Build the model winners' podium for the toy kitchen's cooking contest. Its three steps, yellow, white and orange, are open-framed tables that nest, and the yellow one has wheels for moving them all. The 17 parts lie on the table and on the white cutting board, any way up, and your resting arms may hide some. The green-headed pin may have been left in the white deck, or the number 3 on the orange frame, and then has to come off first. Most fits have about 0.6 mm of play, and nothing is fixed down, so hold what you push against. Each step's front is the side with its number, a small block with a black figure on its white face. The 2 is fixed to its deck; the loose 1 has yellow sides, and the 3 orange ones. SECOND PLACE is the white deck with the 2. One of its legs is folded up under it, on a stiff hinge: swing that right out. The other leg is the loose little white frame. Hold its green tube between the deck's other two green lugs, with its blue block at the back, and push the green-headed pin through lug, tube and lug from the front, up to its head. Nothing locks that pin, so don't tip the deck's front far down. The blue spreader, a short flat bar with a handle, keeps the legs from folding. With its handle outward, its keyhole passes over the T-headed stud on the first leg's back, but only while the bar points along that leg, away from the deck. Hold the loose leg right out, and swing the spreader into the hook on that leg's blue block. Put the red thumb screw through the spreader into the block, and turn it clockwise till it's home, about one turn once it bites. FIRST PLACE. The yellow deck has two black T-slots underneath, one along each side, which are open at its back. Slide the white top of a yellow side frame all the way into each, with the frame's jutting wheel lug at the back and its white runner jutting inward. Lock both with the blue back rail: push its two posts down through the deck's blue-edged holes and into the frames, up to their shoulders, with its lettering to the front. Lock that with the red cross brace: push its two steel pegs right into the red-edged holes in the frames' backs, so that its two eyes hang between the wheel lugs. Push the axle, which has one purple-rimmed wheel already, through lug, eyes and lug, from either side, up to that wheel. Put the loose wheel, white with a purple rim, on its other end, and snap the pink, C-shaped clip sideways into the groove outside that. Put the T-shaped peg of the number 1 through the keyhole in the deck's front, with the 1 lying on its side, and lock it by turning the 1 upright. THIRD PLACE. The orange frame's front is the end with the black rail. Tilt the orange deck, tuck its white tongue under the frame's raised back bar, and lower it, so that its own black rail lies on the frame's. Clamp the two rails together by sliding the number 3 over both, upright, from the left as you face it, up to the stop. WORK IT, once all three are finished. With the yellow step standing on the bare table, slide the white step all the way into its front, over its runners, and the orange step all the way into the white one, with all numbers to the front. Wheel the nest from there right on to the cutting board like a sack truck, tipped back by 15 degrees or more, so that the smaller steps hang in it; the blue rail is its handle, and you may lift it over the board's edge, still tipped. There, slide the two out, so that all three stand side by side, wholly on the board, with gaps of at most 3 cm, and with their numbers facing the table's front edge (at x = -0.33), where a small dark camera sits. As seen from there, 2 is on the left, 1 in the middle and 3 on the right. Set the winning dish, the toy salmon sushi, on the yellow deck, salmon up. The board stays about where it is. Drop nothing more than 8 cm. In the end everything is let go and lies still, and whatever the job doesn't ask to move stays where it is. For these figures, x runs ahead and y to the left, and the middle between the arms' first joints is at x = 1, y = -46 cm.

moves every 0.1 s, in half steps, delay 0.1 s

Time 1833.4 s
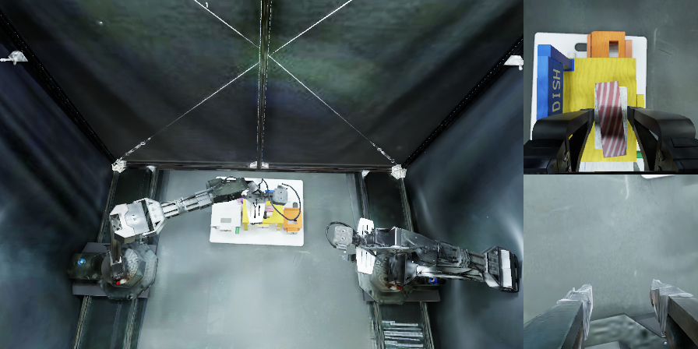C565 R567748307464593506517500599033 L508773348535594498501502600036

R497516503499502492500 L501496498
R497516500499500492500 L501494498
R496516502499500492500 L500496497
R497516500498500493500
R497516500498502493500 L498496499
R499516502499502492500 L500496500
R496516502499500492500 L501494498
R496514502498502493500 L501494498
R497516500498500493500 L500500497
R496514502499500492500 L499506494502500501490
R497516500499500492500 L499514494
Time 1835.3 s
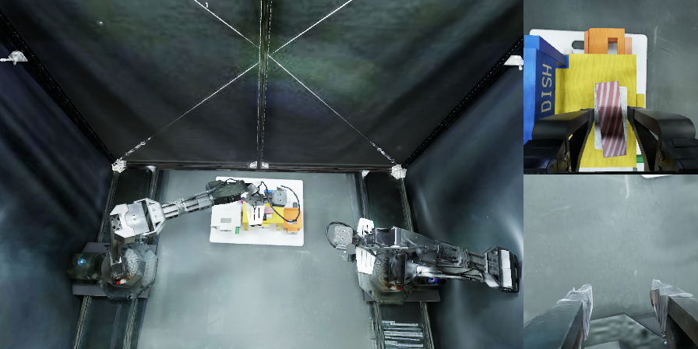C565 R567748307464593506517500599033 L508776347535593498500502600036

R496516502498500493500 L500514497
R497516500498500493500 L500514497
R496514502499502492500 L500514497
R497516503499502492500 L502508501
R497516503499502492500 L501504506502500501490
R496516502498502493500 L502504504
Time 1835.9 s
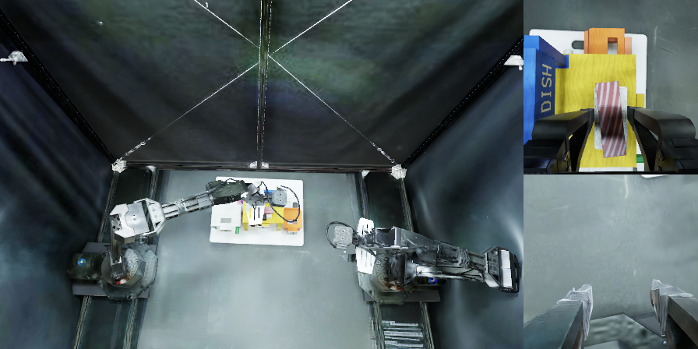C565 R567748307464593506517500599033 L508776347535594498501502600036

R497516500498500493500 L503504503
R497516500499500492500 L503502503
R499516502499502492500 L502502504
R497516500499500492500 L502504504
R497516500498500493500 L502502504
R497516500498500493500 L502504504
R496514502498502493500 L502502504
R497516500499500492500 L502502504
R497514500498500493500 L503502503
R497516500499500492500 L505502504
R496516502499502492500 L503502503
R497516500499500492500 L502502504
R496516502498500493500 L502502504
R497516500498500493500 L502502504
R496516502499502492500 L503504505502500501514
R497514503499502492500 L506504512501500498512
R497516500499500492500 L504506511502500501510
R497516500498500493500 L507504508
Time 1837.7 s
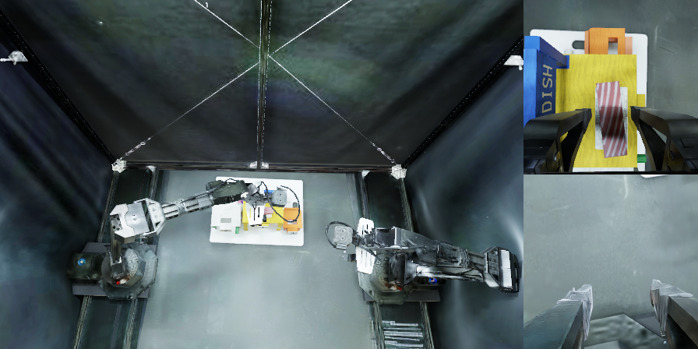C565 R567748307464593506517500599033 L508776347535594498501502600046

R496514502498500493500 L505502507
R496514502498500493500 L502506504
R499516502499500492500 L502496504501500498500
R497516500499502492500 L501488506
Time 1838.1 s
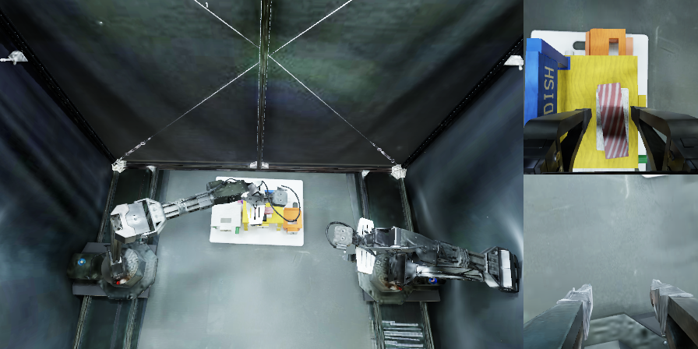C565 R567748307464593506517500599033 L508776348535594498501501600046

R496514502498502493500 L498482506
R496514502498500493500 L496476505
R496516502498500493500 L493458505501498496500
R496514502498500493500 L490444502
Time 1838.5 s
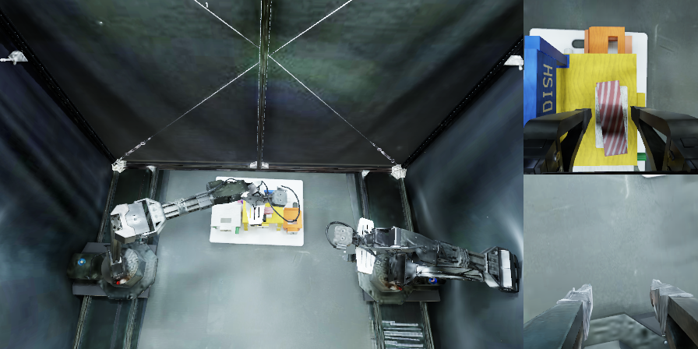C565 R567748307464593506517500599033 L508776347534594498501502600046

R497516503499502492500 L474432484500498497500
R497516503499502492500 L461432466499498502500
R496514502501500493500 L439428445
R496514502498502493500 L424424428500498503500
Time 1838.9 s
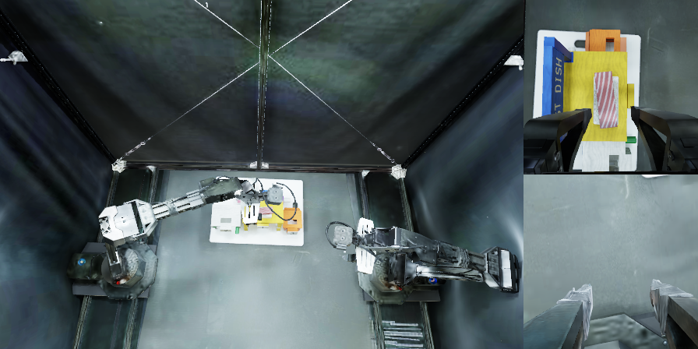C565 R567748307464593506517500599033 L503766344535594498500502600046

R497516500498502493500 L406426419
R496516502499502492500 L393432416500496503500
R497516500499500492500 L379446420500494503500
R497516500498500493500 L372458422500494503500
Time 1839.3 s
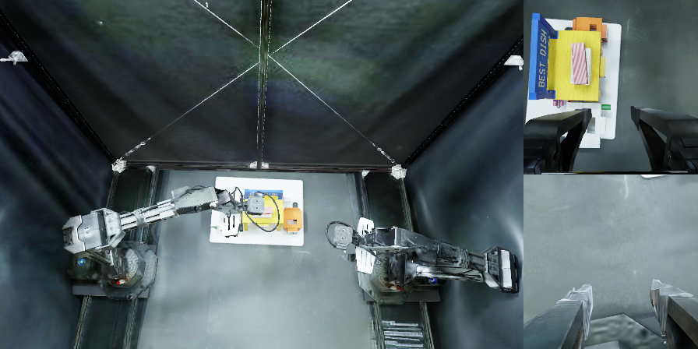C565 R567748307464593506517500599033 L486752331535594499497502600046

R497514500498500493500 L367472429502494504500
R497516500498500493500 L364484433502494504500
R497514500498500493500 L360502441501494506500
R497516500499500492500 L358514447501494506500
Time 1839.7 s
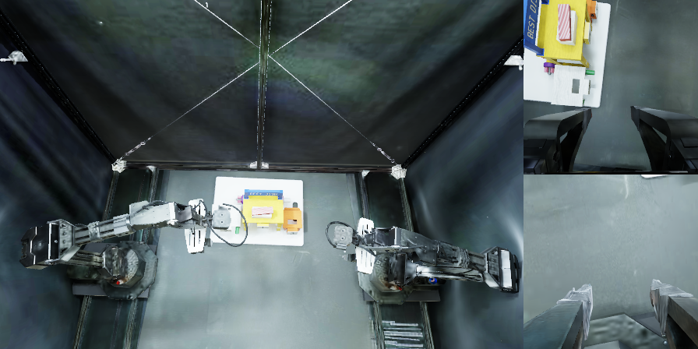C565 R567748307464593506517500599033 L463745318535594501492501600046

R496516502499500492500 L366526456501492506500
R496514502499500492500 L377532462501492506500
R497516500499500492500 L411532477501494506500
R496514502498502493500 L437532485501498506500
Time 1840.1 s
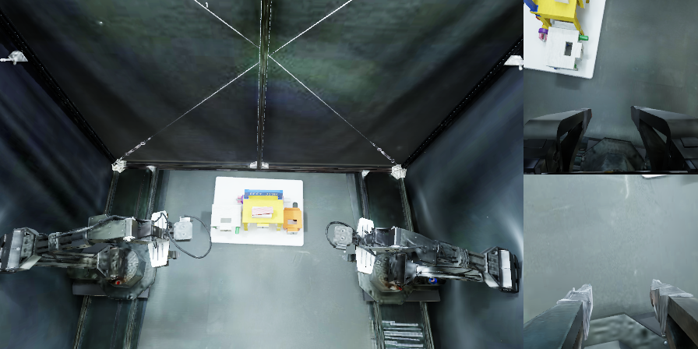C565 R567748307464593506517500599033 L442746311536593503487502599046

R496514502498502493500 L469526493501498508500
R497516500499500492500 L488520498501500508500
R497514500501500493500 L502512501501500508500
R497516500498500493500 L507512503499500507500
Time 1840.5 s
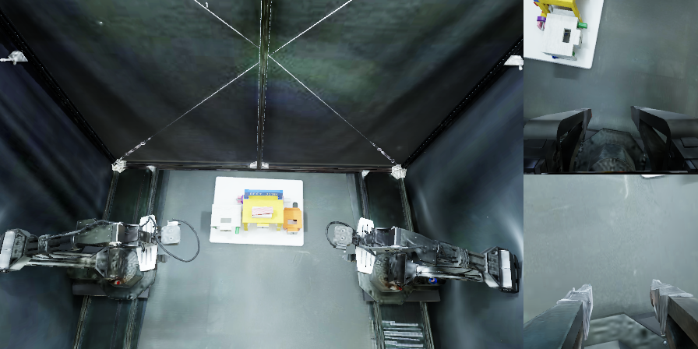C565 R567748307464593506517500599033 L434748309537593504486502599046

R497516500498500493500 L507510503499500507500
R496514502498502493500 L509510502499500507500
R496514502498502493500 L507510503499498507500
R497516503498502493500 L507510503499498507500
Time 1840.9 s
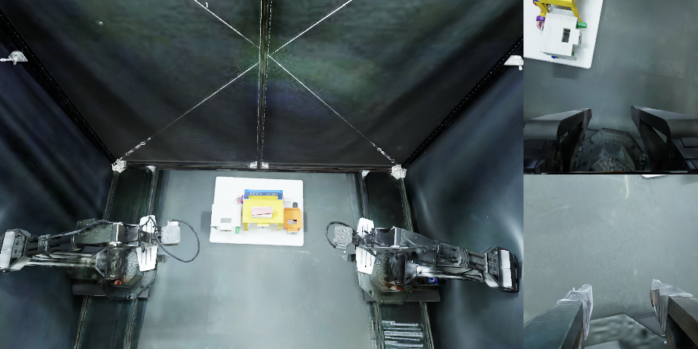C565 R567748307464593506517500599033 L434748308537593503487502599046

R496514502498500493500 L507510503501498506500
R497514500498500493500 L507510503501500506500
R496514502501500493500 L507510503499500507500
R497516503499502492500 L507510503499498507500
R496516502498502493500 L505510504501498508500
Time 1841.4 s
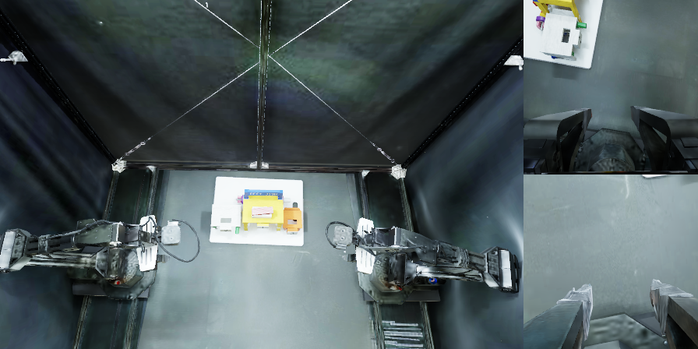C565 R567748307464593506517500599033 L434748308537593503487502599046

R497516500498500493500 L505510504501498508500
R497516500498500493500 L507510503499500507500
R497514500498500493500 L507510503501500506500
R496514502501500493500 L509508502
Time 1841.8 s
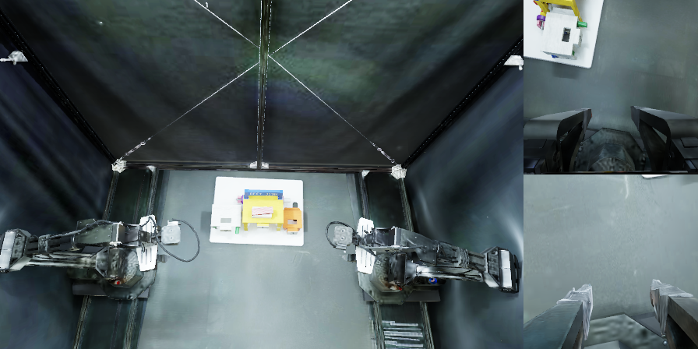C565 R567748307464593506517500599033 L434748309537593503486502599046

R499516502499502492500 L507510503501500506500
R499516502499502492500 L507508503501500506500
R497516500498500493500 L507508503501498506500
R497514500498500493500 L506510502499500507500
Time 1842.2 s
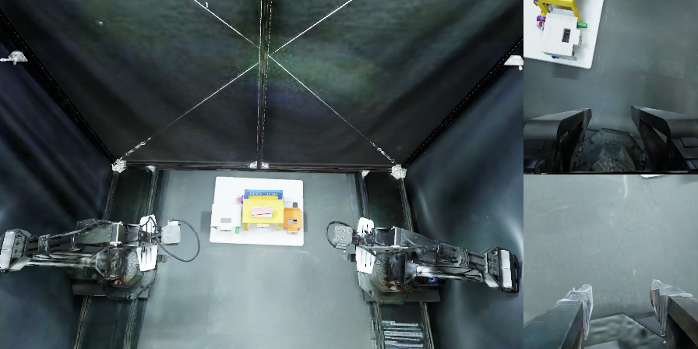C565 R567748307464593506517500598033 L434748309537593503486502599046

R497514500498500493500 L506510502501500508500
R497516500499500492500 L506510502499500507500
R496514502499500494500 L506510502501500506500
R496514502499500494500 L507510503499500507500
R497514500498500493500 L506510502499500507500
R499514502499500492500 L506510505501498506500
R499516502499500492500 L506510502501500506500
R497514500499500492500 L507510503501500508500
R496514502499500492500 L506510502501500508500
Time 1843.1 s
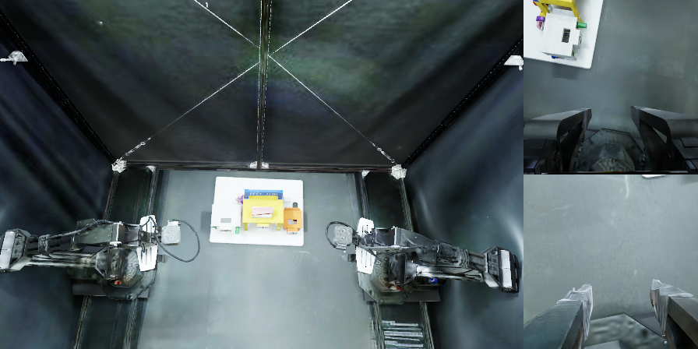C565 R567748307464593506517500599033 L434748309537593503486502599046

R496516502498502493500 L506510502499498507500
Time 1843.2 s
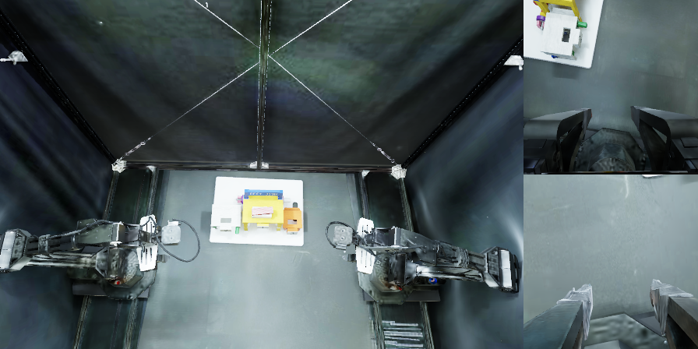C565 R567748307464593506517500599033 L434748309537593503486502599046

done
